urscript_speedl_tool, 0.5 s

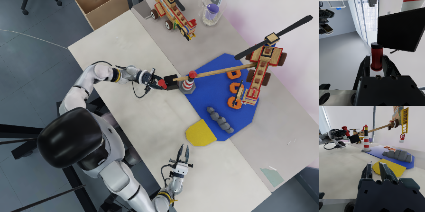R 109 829 -30, 26 2 97, 97 -3 -26, 15. L 17 764 236, 85 -26 -46, 46 -6 89, 23. Camera 900, 0 98 19, 100 0 0

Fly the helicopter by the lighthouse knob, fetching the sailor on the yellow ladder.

speedl(in_tool([0.000, 0.000, 0.000, 0.00, 0.00, 0.00]), a=5) # right
rq_move(207) # right
speedl(in_tool([-0.010, 0.087, -0.044, -0.46, 0.08, -0.30]), a=5) # left
rq_move(255) # left
